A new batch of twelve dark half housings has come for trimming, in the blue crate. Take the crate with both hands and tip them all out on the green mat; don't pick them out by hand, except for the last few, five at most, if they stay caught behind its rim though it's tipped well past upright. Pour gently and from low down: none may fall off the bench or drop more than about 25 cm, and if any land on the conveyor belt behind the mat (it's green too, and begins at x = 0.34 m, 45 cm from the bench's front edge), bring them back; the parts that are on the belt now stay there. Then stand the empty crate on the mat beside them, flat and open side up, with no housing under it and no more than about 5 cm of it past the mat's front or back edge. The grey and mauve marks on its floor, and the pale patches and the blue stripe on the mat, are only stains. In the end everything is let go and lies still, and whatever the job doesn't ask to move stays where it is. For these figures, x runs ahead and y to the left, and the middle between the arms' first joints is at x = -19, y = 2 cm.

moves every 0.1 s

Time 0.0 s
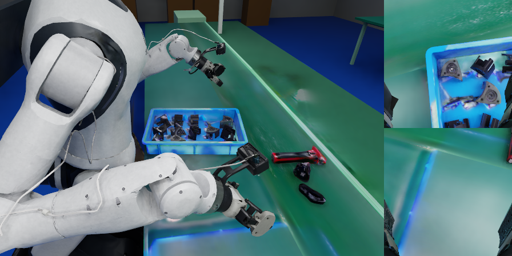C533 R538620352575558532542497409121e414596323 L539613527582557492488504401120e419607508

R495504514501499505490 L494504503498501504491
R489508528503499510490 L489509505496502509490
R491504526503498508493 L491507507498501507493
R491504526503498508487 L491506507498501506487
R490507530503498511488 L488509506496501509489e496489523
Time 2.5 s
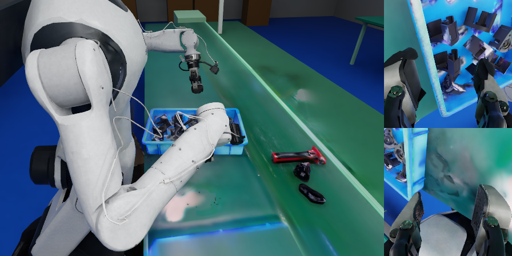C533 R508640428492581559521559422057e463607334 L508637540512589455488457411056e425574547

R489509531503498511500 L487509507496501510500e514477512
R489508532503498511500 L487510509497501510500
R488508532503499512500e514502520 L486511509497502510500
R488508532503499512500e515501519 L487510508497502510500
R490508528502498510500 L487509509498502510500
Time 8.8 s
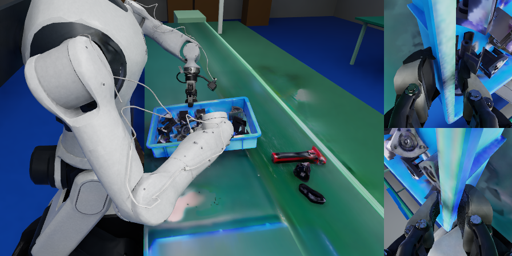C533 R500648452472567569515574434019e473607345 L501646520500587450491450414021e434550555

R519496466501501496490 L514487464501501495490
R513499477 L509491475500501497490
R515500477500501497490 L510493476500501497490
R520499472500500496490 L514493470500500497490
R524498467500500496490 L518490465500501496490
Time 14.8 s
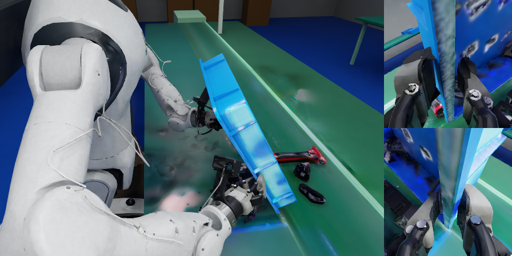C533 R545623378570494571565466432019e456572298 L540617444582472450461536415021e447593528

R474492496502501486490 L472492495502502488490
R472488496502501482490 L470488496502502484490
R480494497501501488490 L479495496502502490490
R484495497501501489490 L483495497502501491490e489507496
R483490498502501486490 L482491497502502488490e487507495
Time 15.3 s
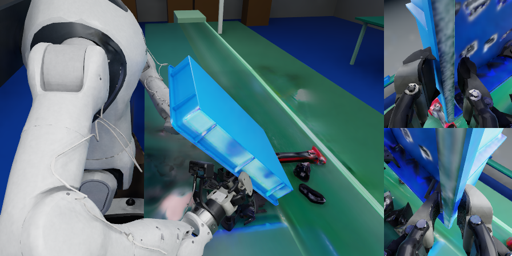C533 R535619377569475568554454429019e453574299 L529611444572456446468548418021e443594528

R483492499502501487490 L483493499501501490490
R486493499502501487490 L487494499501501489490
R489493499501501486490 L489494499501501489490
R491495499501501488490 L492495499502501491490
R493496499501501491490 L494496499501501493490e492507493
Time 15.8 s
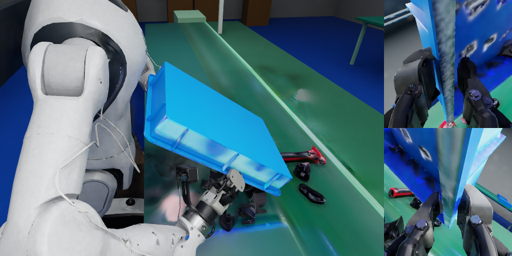C533 R529616377564460566543447426019e451581302 L523608444561445443477556421020e441596526

R494497500501501486490 L495497500501501488490e494511486
R493498502501502481490 L494498502501501484490
R496499501501502487490e492522515 L498500501501501490490
R499501501501501488490e493523517 L501501501501501491490
R499502501501502485490 L500501501501502486490e505511478
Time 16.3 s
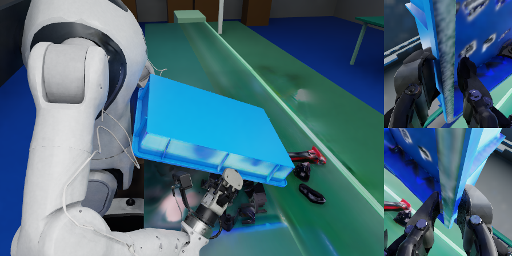C533 R527616378554443563527441424019e449591309 L521607445544434439488563423020e442600520

R500503502500502487490 L502502501501501488490e503511478
R500502501500501493490 L503502501500499496490
R498501500499500497490e498504504
R498500499
R498500499
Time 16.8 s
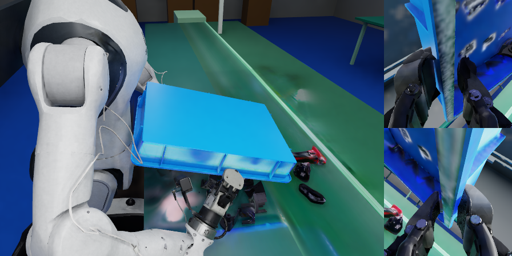C533 R528616379550439561521440423019e449596314 L522608446539431439493564424020e443602515

R498501499
R497501499
R498500499
hold
hold
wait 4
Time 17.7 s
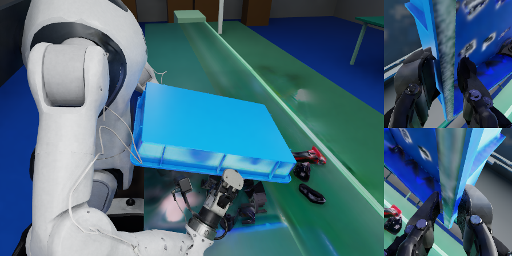C533 R528616379549439562521439423019e449595313 L522608445540431439493564423020e442602516

R508497503499499507490 L508498502498499507490
R517493505497498514490 L517496505497499514490
R519489508496498518490 L519493508496499517490
R519488510496498519490 L518493509496499518490
R518488511497498519490 L517492510496499518490
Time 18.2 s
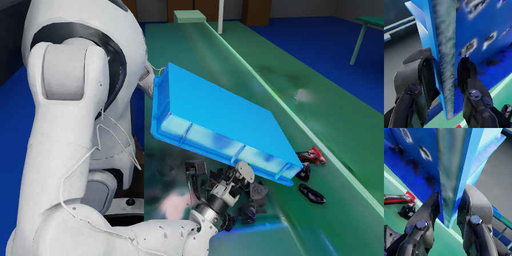C533 R537613382562458566539443428019e451584305 L531606449560442445478555419020e440599522

R518487511497498519490 L516491511496499518490
R516486512497498518490 L514491511497499517490e488490517
R513487511497498515490 L511491510497500513490e489492514
R510488509498499511490 L508491509497500510490
R508490508499499509490e501489495 L506493508498500508490
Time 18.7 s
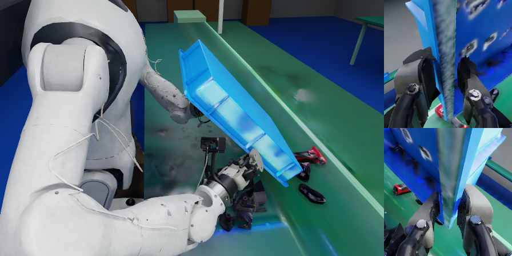C533 R544608387569481569556453431019e454572298 L539603453575458449466542416020e436595530

R506492508499499507490 L505494507499500506490
R505493506499500505490 L504495505499500505490
R504495505499500505490 L503496505499500504490
R504495505500500504490 L502496505499500503490
R504495505500500504490 L502496504500501503490
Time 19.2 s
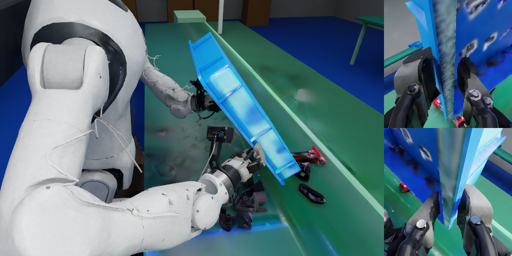C533 R546606389571489570560457433019e455569297 L541603456579465450462537415020e435592533

R505495504500500504490 L503496504500501503490
R504494504500500503490 L502495503499500502490
R503495502 L501496502
R502497501 L500497501
R501498501 L500498500
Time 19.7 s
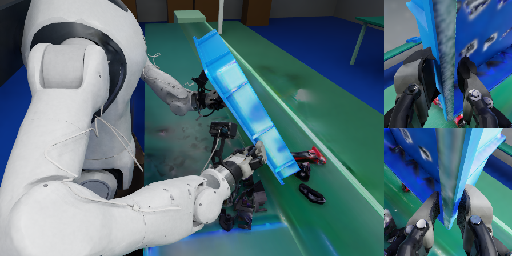C533 R547605390571492570562459433019e455568297 L542602457580467450461535414020e434591534

R501498500
R501498501
R501498501
R501498500
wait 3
R503497515498500506490 L502500515499500506490
R506495529497499511490 L504500529498500511490
R505492529498499509490 L503497529498500510490
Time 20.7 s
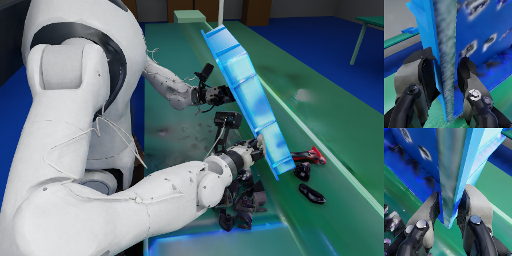C533 R548604397571501571566465434019e457570298 L543602464583474451458529414020e432586539

R506493529498499512490 L505497529498499513490
R508493533498499517490 L507497532498499517490
R506492521499499509490 L504494521499500510490
R508493518499499509490 L507495517499500510490
R512499521498500516490 L511501521498499517490
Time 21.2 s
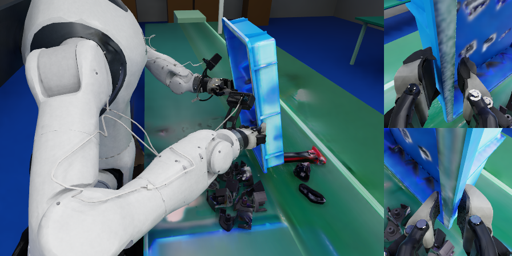C533 R552604410567522571574481436019e462578303 L546602477588495452453514413020e429576546

R513496524499500517490 L512497524499499517490
R513496523499499517490 L511497523499500517490
R508500523499499517490 L506501523499500518490
R504501523499500517490e523519527 L502502523499499518490e495483507
R497503523498500518490e521518527 L494505523499499518490e492481507
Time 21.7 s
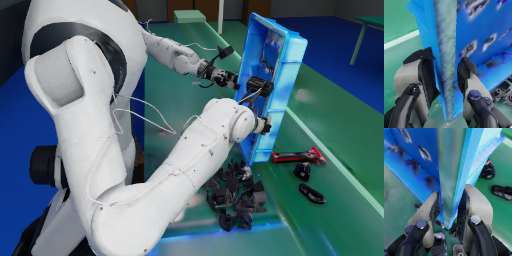C533 R554605421555546570577505437019e474587315 L549604488585524453453495412020e428565551

R492504524498499518490 L489505524498499518490
R488503525499499518490 L485504524498500518490
R486502525499500518490 L484502524499500518490
R485501525498500518490 L483502525499500519490
R485502526498499518490 L482503526499500519490
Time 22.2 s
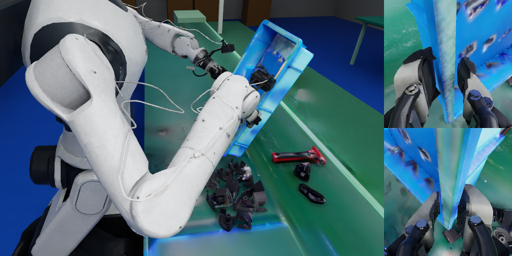C533 R547607433534564569571530436019e484592328 L541606500572550452459475412020e424553555

R484505528498499518490 L481506527499499518490
R482507528498499518490 L480508528499499518490
R481510529498499517490 L479511528498500518490
R481512529498499516490 L479512528498500517490
R487509520499499511490 L485509519499499512490
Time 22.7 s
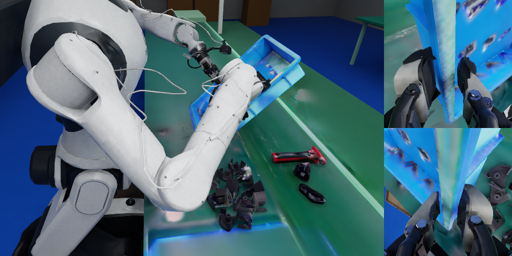C533 R538612446512574566560548436019e492593342 L531611513554568450470461413020e423546556

R485509518499499510490 L484509517499499510490
R479512521498499512490e508497514 L478512521499500512490
R476514524498499512490e508497515 L474515523499500513490
R476515522498499511490 L474516522498499513490
R474516522499499511490 L472517521498499513490
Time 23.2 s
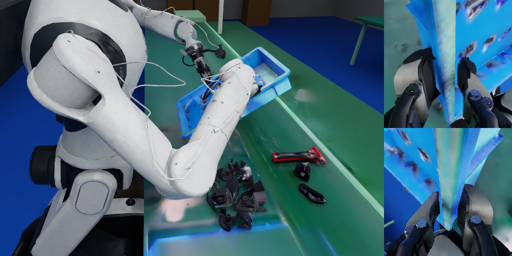C533 R528618456496576565549558435019e495593350 L521617524540576449479454414020e421543556

R473517522498499512490 L471518521498500512490
R481512515499499508490e503499509 L480512513499500508490
R482513513499499508490e502499507 L480513512499500508490
R478516515498499510490 L475517514498500511490
R473520518498499511490 L470521517498500513490
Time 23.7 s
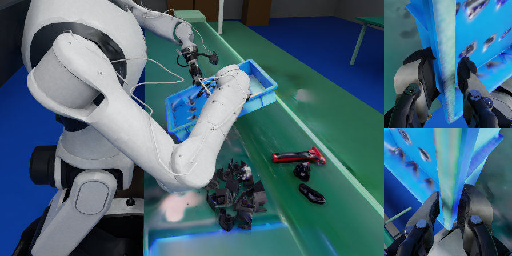C533 R517625465482576563539564434019e495595357 L510624532527581448488449415020e421543556

R482514512499499507490 L479515511499500508490
R482516510499500508490 L480517509499500508490
R478521512498500510490 L476522511498500511490
R474526514498499512490e495505513 L471527512498499513490
R483518509499499507490e499502507 L480518508499500508490
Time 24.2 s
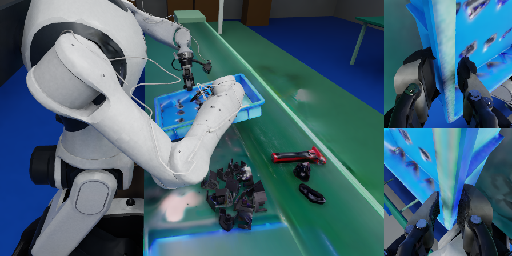C533 R507634471469573561529568433019e492598363 L499634538513583446497446416020e422547556

R484519507498500506490 L482519506498500507490
R481524509498500508490 L479524507498500509490
R476531510498500510490 L474530508498500511490
R484521506499500506490 L483520505499500507490
R486522505499500506490 L484521503499500506490
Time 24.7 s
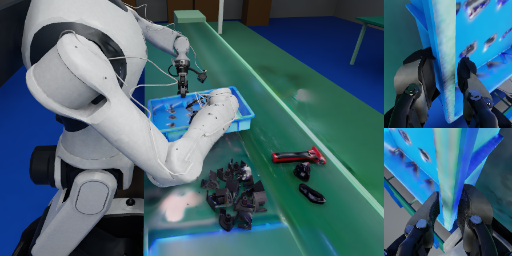C533 R499644474461570560520570431019e488601367 L491645542503583445505445417020e424554555

R484528506499499507490 L482527504498500508490
R482529505498499508490 L481528504498500508490
R486528503499500507490 L486528501498500507490
R489530502499500506490 L488529500499501507490
R492528500499500505490 L491527498499500506490
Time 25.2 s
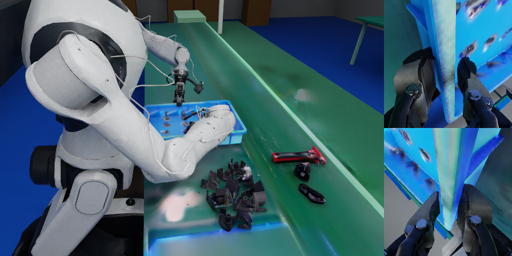C533 R493658476453566559513571431019e485603372 L485659543494582444511444418020e428564552

R494523500499500504490 L494522498499500504490
R496513500499500502537 L496512499499501502536
R498506499499500501537 L497504498499500502536
R498503499499500500530 L498501499499500501529
R498504498499500500510 L497501501500500501510
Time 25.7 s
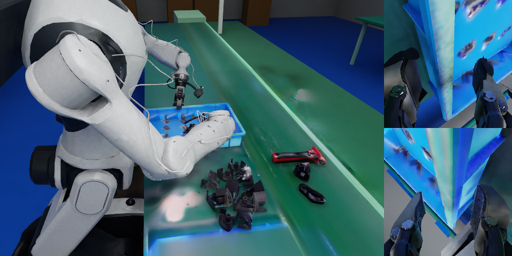C533 R493661477451565559511571431054e484603374 L484663543492582443512444418054e431568550

R498504498 L497501500
R497504498 L497501500
R498503498 L497501501
R498502499 L498500501
R506492491 L500489509
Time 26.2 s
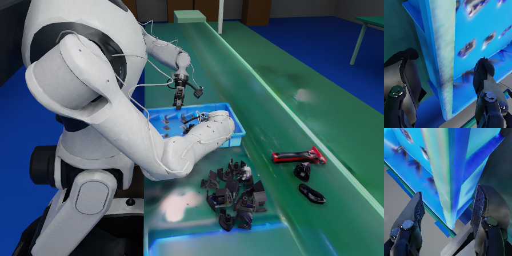C533 R492661476451565558511571430055e484603373 L483662543491581443512444418055e430567551

R514483483 L502477517
R518475482 L505469520
R516471485 L505466517
R511467489 L504465513e498476508
R510466491 L504465510e497475507
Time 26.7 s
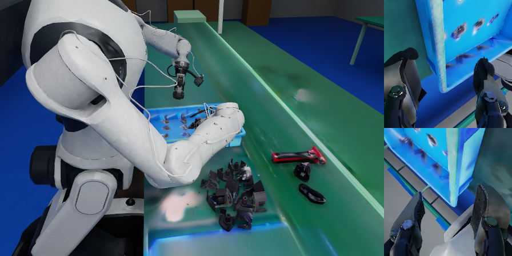C533 R498649468451565558510570430055e488601366 L485647550492581442512443419055e429560553

R506478496e510492491 L501480507
R503492499e507494496 L501494502
hold
hold
hold
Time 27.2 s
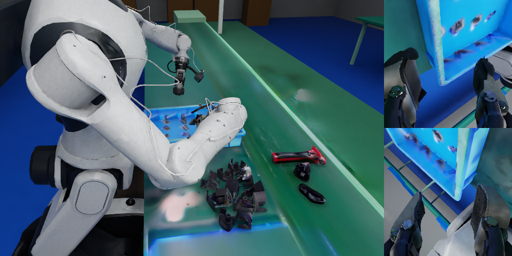C533 R499645468451565558511571430055e490600364 L485643552492582443512444418055e429556554

hold
hold
hold
hold
hold
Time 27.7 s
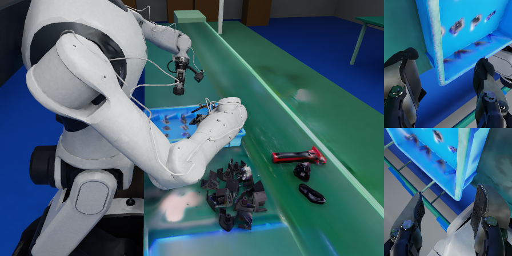C533 R499645468451565558511571430055e490599364 L485643552491582443512444418055e429556554

hold
hold
hold
hold
hold
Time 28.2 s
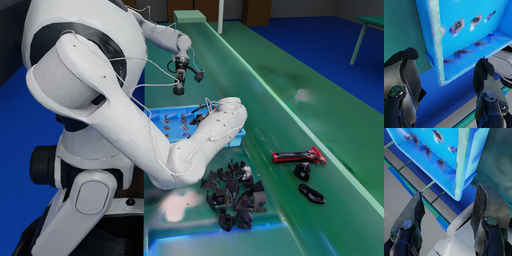C533 R499645468451565558511571430055e490599364 L485643552491582443512444418055e429556554

done
